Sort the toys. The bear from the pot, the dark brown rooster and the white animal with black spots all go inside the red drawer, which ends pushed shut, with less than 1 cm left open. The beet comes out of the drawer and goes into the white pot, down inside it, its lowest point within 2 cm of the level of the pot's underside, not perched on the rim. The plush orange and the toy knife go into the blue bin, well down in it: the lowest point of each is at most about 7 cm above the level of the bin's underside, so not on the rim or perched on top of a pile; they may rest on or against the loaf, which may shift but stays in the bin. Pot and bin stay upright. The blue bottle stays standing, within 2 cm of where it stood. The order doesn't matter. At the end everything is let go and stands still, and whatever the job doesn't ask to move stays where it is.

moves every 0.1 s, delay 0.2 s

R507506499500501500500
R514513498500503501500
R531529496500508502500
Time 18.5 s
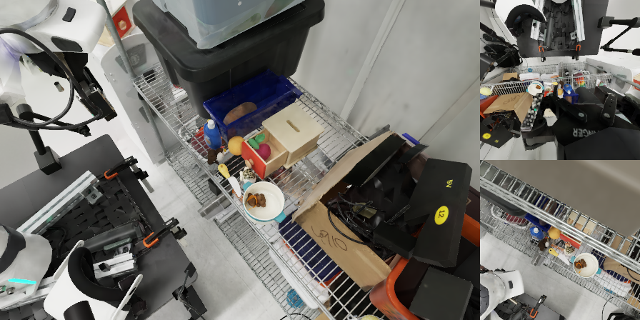C559 R438603340501599516441487580088e338532263

R547544494500513504500
R558558493500519506500
R564567494500523508500
R566571496501526510500
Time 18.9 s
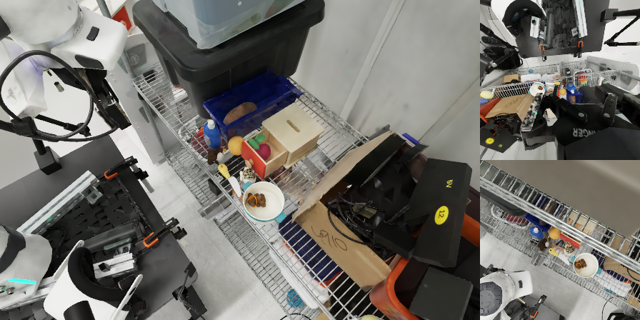C559 R449615338500599516452485586088e347528269

R567571497501528510500
R570568497500528510464
R572567497500527510464
R574566498500524508467
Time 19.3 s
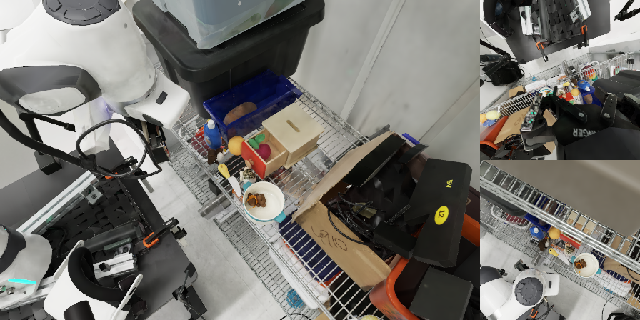C559 R464634335496598518474481595085e364525280

R576566497500522507478
R577567497500515505487
R577567496500509503500
R578568496500504501500
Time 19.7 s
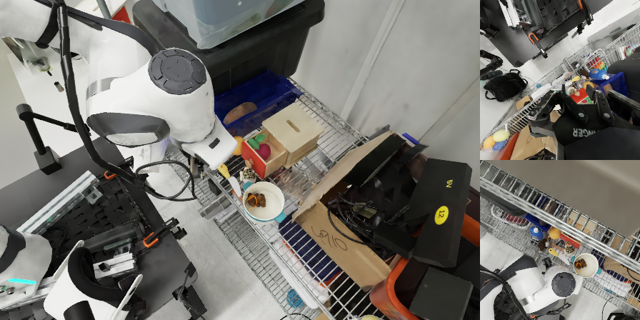C559 R482653333492598520498480598052e388529293

R578568496
R576568496
R575568498
R563559501
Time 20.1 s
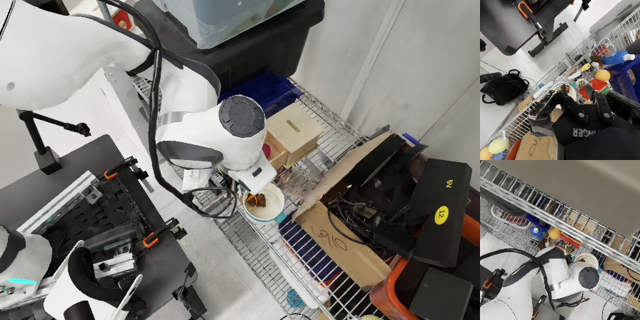C559 R501673331491598519502481598052e409541302

R551550504
R535531506
R523514507
R516502507
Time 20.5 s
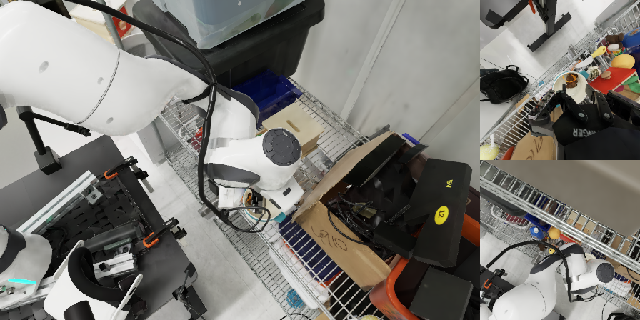C559 R515690329491598518502482598052e423554306

R511496506
R508495505
R506497504
R504499502
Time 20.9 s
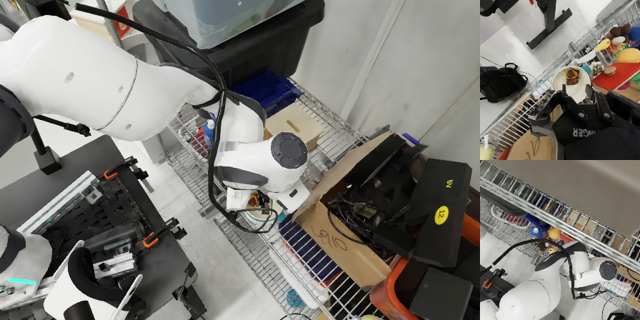C559 R518690331492598519502482598052e426558307

R502500501
hold
hold
hold
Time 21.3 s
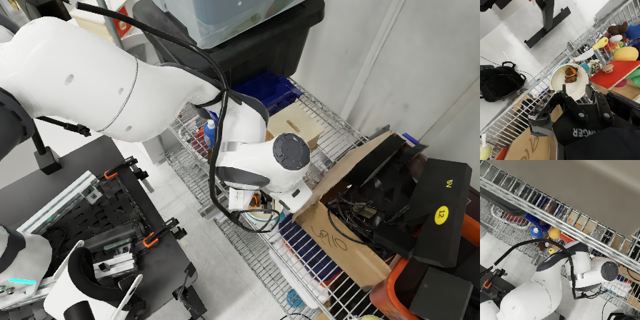C559 R519690331493598520501480598052e426558306

hold
hold
hold
hold
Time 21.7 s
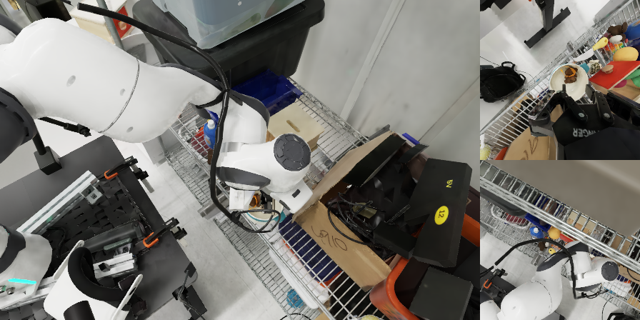C559 R519690331492598520501480598052e427559306

R498510501
R497521503500501501500
R496533505
R498539506
R501538506
R504527504
R505521503
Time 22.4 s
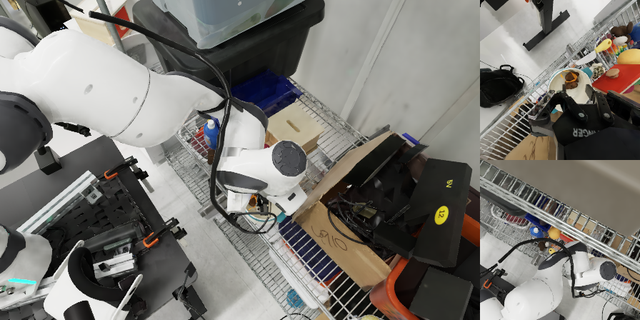C559 R516701333489597520502480598052e430563308

R506517502
R505515502
R505514502
R505511502
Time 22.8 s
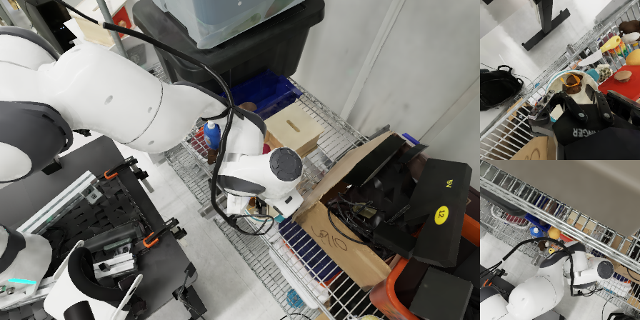C559 R516706334489597520502480598052e431567309

R505510502
R504510502
R504509501
R504509501
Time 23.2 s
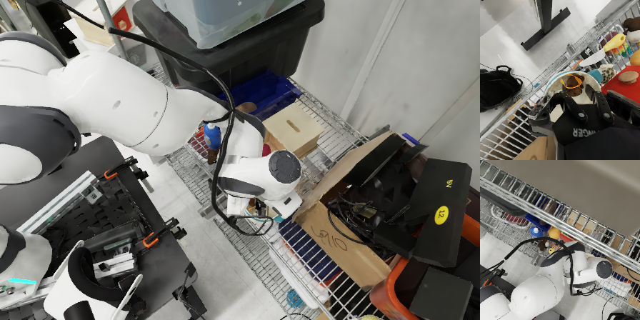C559 R515709335489597520502480598052e432569309

R504508500
R504506500
R504505500
R503505500
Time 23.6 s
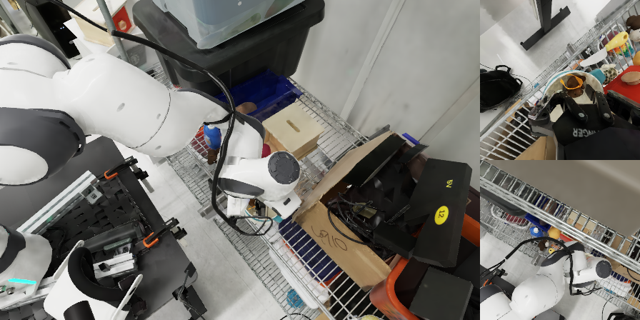C559 R516710335489597520502480598052e433570309

R503504500
R503504500500501498460
R503504500500501498460
R502503499500501498460
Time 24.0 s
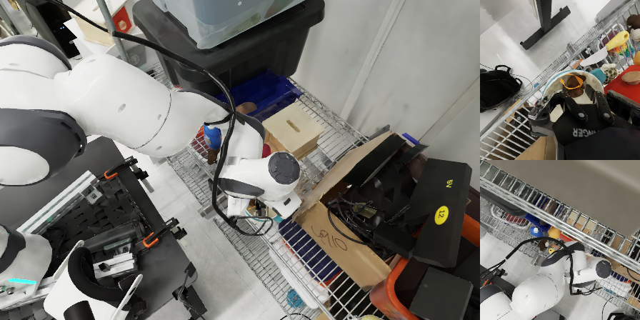C559 R516711335490597521502480598049e433571309

R501502499500500498460
R500500499500500499461
R500500500500500500462
R500500500500500500463
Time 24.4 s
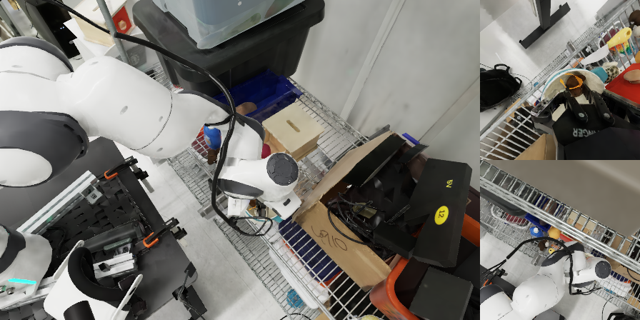C559 R517712335491597521502479598037e433571309

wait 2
R501492499
R503485497500499499490
R506469497500497497490
R508455496500495496490
R512439503500493494490
R513428509500490493490
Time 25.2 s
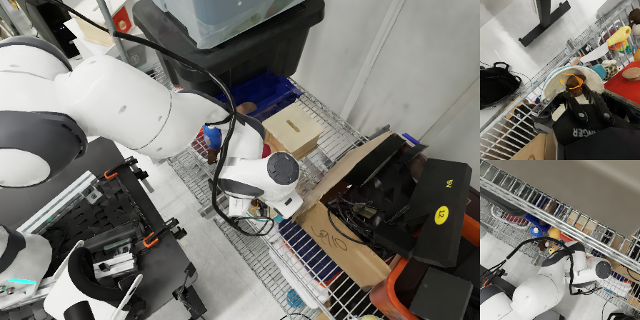C559 R520708336494597522500478598037e432569308

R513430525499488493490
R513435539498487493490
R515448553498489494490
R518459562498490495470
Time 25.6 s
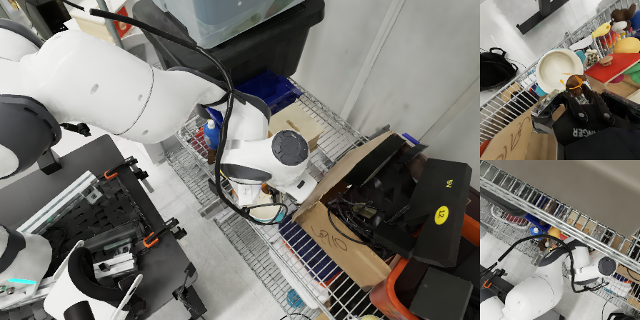C559 R528689342502597524489477597029e429563309

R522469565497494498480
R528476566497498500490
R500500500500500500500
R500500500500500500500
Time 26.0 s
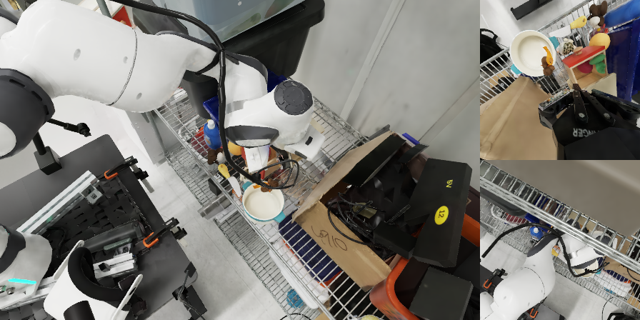C559 R533676363506597525479476595000e426562313

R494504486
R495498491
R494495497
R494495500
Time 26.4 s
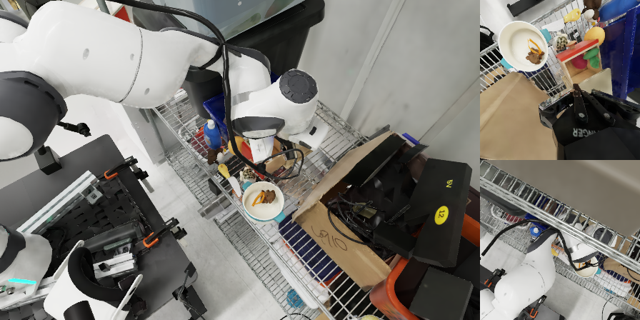C559 R535678363506596526479476595000e428564314

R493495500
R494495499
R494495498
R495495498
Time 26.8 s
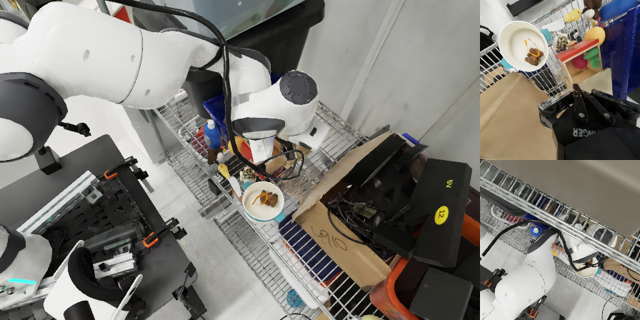C559 R534678363506596526479476595000e427564314

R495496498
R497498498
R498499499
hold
